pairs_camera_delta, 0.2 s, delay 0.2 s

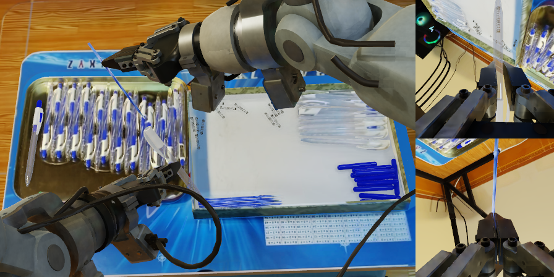R -125 -96 854, -84 7 54, -36 67 -65, 2. L -47 39 917, 49 -32 81, -79 23 57, 9. Camera 916, 0 -51 -86

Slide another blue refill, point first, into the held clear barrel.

R: position x=-1 y=+6 z=-12 rotation rx=+0.5 ry=-0.5 rz=+1.3 grip=-2 | L: position x=+0 y=+0 z=+0 rotation rx=+0.0 ry=+0.0 rz=+0.0 grip=-9
